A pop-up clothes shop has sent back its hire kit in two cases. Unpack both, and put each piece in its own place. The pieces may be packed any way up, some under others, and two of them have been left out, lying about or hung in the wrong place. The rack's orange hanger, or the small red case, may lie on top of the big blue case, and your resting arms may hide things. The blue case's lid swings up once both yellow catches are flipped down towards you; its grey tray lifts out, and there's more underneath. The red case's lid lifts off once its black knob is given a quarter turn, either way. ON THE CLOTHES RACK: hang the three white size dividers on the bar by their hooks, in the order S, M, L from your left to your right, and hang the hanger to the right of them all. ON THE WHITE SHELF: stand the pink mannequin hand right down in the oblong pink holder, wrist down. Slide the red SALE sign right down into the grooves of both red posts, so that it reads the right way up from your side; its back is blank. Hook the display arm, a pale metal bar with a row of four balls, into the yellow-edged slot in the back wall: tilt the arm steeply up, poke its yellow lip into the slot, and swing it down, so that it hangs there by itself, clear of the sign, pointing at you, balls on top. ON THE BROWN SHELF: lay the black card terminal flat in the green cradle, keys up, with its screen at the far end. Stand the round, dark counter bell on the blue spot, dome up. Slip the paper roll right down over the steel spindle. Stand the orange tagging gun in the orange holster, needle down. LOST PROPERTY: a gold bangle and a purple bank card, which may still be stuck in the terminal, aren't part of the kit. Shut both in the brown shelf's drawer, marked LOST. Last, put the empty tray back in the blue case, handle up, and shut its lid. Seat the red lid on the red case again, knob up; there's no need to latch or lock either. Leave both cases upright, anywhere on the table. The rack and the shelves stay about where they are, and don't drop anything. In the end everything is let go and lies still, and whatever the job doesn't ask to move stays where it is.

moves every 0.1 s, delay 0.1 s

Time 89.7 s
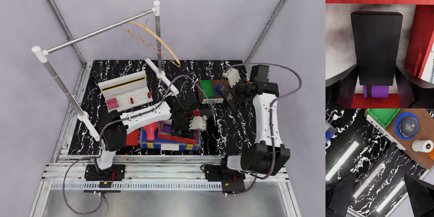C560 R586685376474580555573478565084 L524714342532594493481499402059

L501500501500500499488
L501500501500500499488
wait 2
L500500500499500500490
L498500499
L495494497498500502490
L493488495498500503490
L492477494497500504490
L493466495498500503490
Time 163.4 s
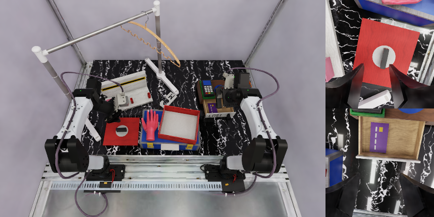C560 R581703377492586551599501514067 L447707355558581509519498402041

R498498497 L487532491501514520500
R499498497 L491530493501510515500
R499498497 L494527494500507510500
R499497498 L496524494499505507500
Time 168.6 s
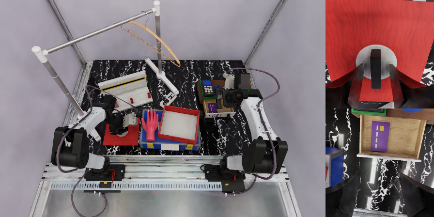C560 R581702376491586551599501515067 L446733350542591501503499400041

L499500499499500500465
L499500499499500500465
L499500499499501500476
L500499500499501500492
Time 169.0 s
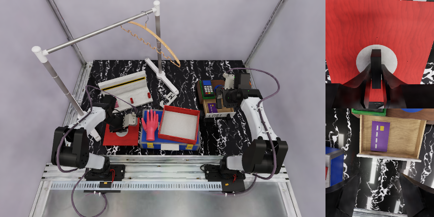C560 R581702376491586551599501515067 L446733350542591501503499400015

L500499501500501500492
L500499500500500500492
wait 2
L499499498499501500490
L499499496498501501490
L499492494497500501490
L499485493496500501490
L499480497498500501490
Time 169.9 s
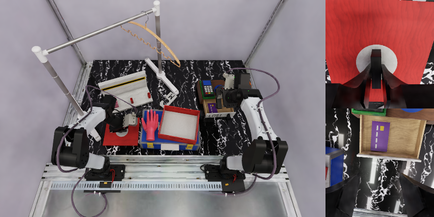C560 R581702376491586551599501515067 L446733349542591499503497400015

L500475504502501500490
L500479507504501500490
L500483507504500500490
L500487505503500500490
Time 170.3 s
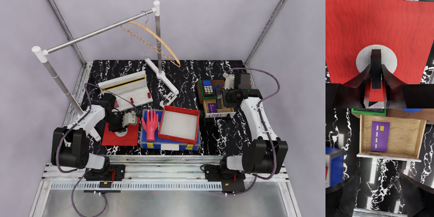C560 R581702376491586551599501515067 L446730349542591498503496400015

L500489505503500500490
L500489506504500500490
L500489506504500500490
L500490506504500500490
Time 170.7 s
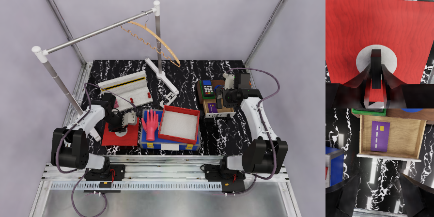C560 R581702376491586551599501515067 L446729349542591498503496400015

L500493504
L500497501
hold
hold
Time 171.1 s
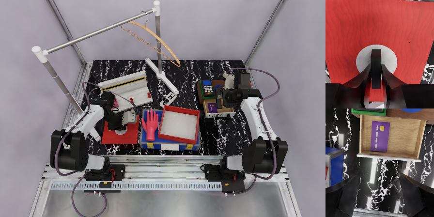C560 R581702376491586551599501515067 L446727350542591500504499400015

hold
hold
L498493492496501500490
L496485483492501501490
L495468479490500502490
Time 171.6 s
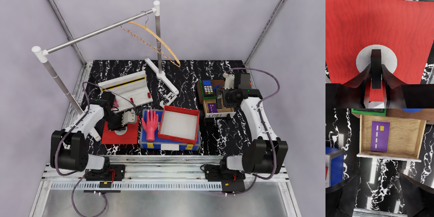C560 R581702376491586551599501515067 L446725349541591498503497400015

L493454478489500502490
L498443482491499503490
L503439485492498503490
L521447491495498502490
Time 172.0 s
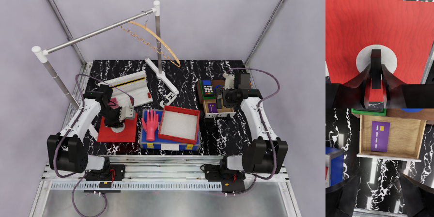C560 R581702376491586551599501515067 L446708349540592496503495400015

L537455496497498501490
L545472498498498500490
L544485501498498500490
L541494504499497500490
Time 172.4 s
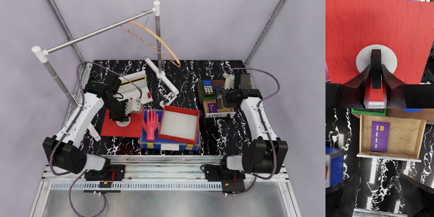C560 R581702376491586551599501515067 L459695348540591497498497400015

L529498507499496500490
L532497509501497500490
L536497511503498499490
L545496511504500499490
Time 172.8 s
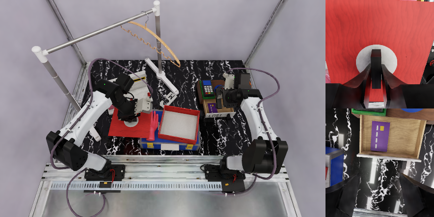C560 R581702376491586551599501515067 L468693347539592495497496400015

L550497510504501498490
L550497511503500498490
L548497511503500498490
L548497510503500498490
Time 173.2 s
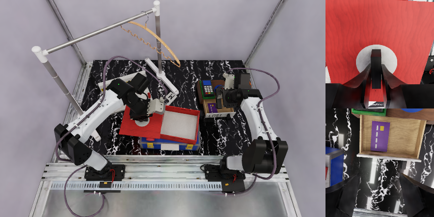C560 R581702376491586551599501515067 L483692347539592494492497400015

L549497509503500498490
L548498508502500498490
L549499508501500499490
L549500508501500499490
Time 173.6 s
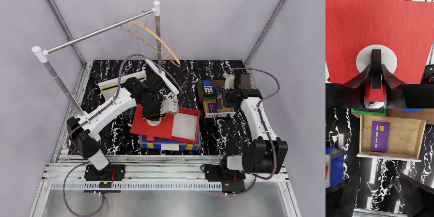C560 R581702376491586551599501515067 L497690347539592494488498401015

L548500507501500499490
L546501505500500499490
L544502504
L540502504499499499490
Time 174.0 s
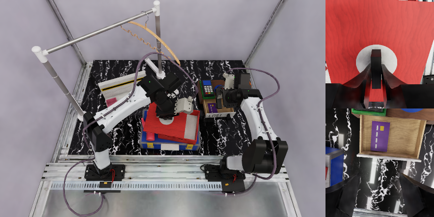C560 R581702376491586551599501515067 L512689348541591493485500401015

L530504504
L523508504
L519510504500499500490
L519511505
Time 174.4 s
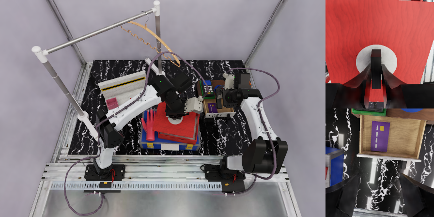C560 R581702376491586551599501515067 L520689348541591492485499401015

L519512505500500498490
L518510506
L516508507501499497490
L514508507501499497490
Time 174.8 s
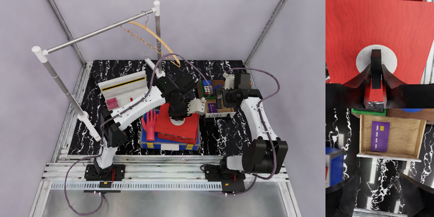C560 R581702376491586551599501515067 L522692348539591491484497401015

L513509506501499497490
L511511505
L510514504501500498490
L508514503
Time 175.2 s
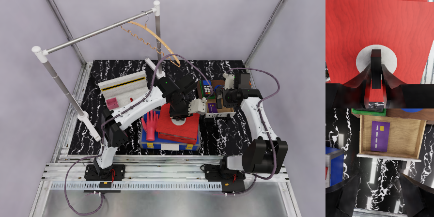C560 R581702376491586551599501515067 L523693348540591492484498401015

L508509503
L508506504
L507505505
L507505504
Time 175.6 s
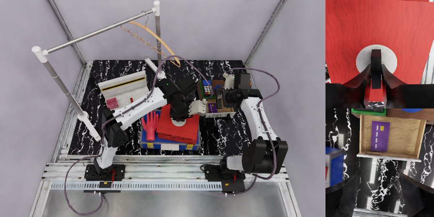C560 R581702376491586551599501515067 L523694348540591491484497401015

L506505504
L506505504
L504504503
L503502502
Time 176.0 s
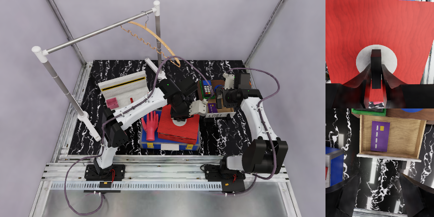C560 R581702376491586551599501515067 L525695349541591492484499401015

L501502501
L500502500
L499502499
hold
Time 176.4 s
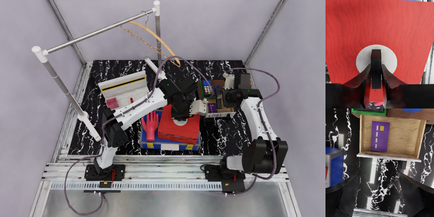C560 R581702376491586551599501515067 L525696349542591492484499401015

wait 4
L501502500
L503504501500500499490
L503507501
L503509501
L503507501
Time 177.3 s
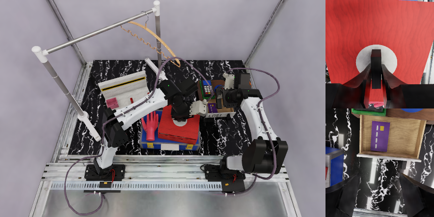C560 R581702376491586551599501515067 L525698349541591492484498401015

L503504501
L503502501
L502501501
L501499500
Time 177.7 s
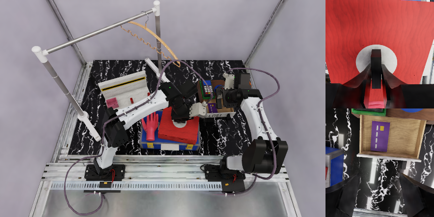C560 R581702376491586551599501515067 L525702349540591491484497401015

L500501499500500498490
hold
hold
hold
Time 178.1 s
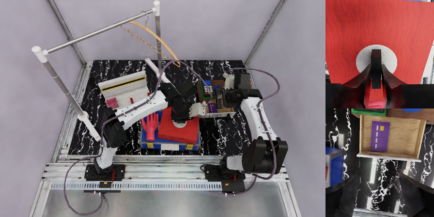C560 R581702376491586551599501515067 L525702349541591492485498401015

hold
L501500501500496499490
L502500503500490499490
L502499504500483499490
L502499505500477499490
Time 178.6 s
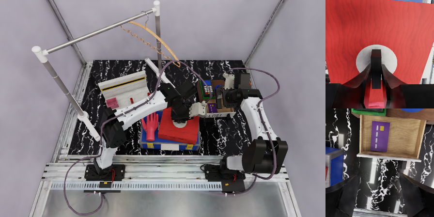C560 R581702376491586551599501515067 L525702349542590494490498400015

L502499505501473499490
L502499505501471499490
L501499505501470500490
L500500505501469500490
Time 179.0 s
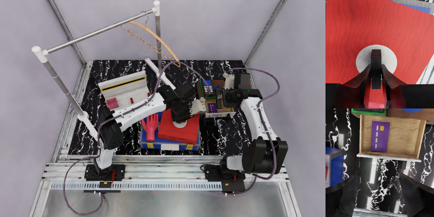C560 R581702376491586551599501515067 L526702350543590504514498401015

L499500504501469500490
L499500504501469500490
L498500504501469501490
L497500504500469501490
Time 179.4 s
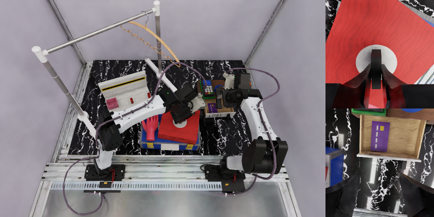C560 R581702376491586551599501515067 L526702350540590515540498408015

L497501503501469501490
L496501503501469501490
L495501503501469501490
L495501502500469501490
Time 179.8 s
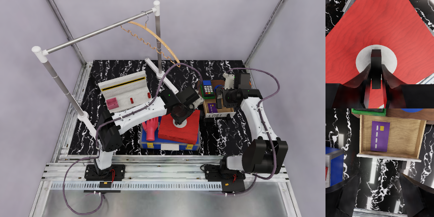C560 R581702376491586551599501515067 L526702351535590525563497422015

L494501502500469502490
L494501501500468502490
L493502501499468503490
L493502500499469503490
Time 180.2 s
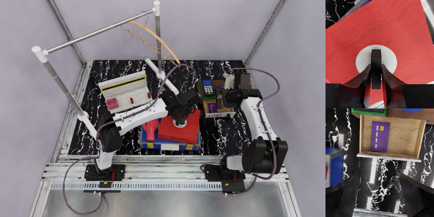C560 R581702376491586551599501515067 L526701352527590534581497442015

L493502500499470503490
L493501500499471503490
L494501500499475503490
L495501499499478503490
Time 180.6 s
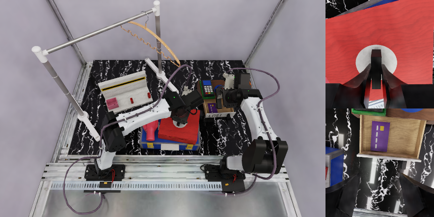C560 R581702376491586551599501515067 L526702352518590539593497463015

L497501500499484502490
L498501500500488502490
L497501499499493503490
L496501498499496503490
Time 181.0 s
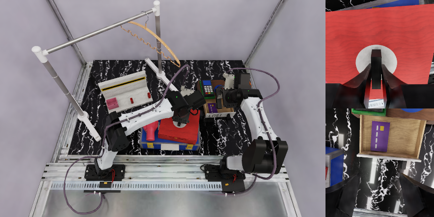C560 R581702376491586551599501515067 L526702352513590541597497475015

L494496497499498505490
L491491496498498506490
L491483496498498505490
L491476496499499505490
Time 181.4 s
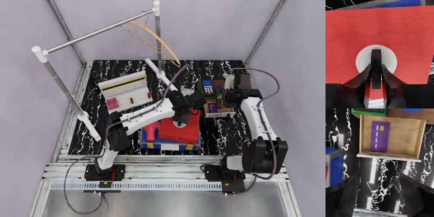C560 R581702376491586551599501515067 L526701352511591540597499476015

L495473498501500502490
L500471502503500499490
L500475503504500498490
L500479503504499498490
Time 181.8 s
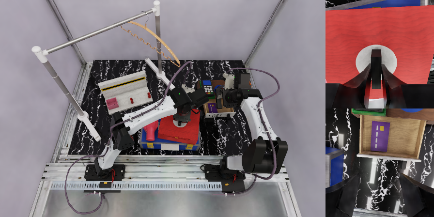C560 R581702376491586551599501515067 L526697352510592538597499476015

L498484503504499499490
L498485503504499499490
L499485503504500499490
L499485504504500498490
